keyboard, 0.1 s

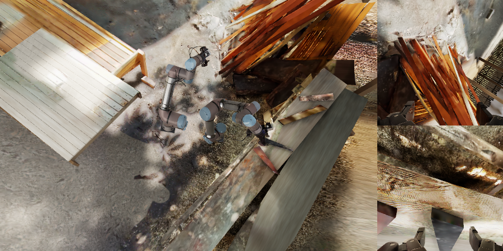R 698 1401 435, 70 67 -25, 33 1 94, 66. L 259 1325 1141, 53 46 71, -20 -75 63, 87. Camera 1822, 7 93 36, 100 -8 0

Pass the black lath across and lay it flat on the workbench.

R> a3 r13 w1 k1 l1 x1
